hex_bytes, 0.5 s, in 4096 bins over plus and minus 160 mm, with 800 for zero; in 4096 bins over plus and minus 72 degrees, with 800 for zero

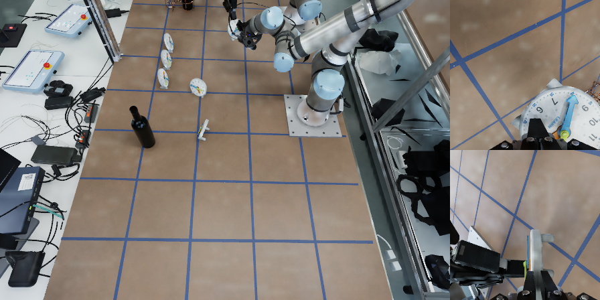R 70 775 1162, 28 72 -63, -32 69 65, 10. L 114 820 1109, -30 70 65, -85 -50 15, 0. Camera 1008, 3 88 48, 100 -4 0

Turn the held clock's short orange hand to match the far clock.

800800800800800800FE975187F7FF800800800FFB
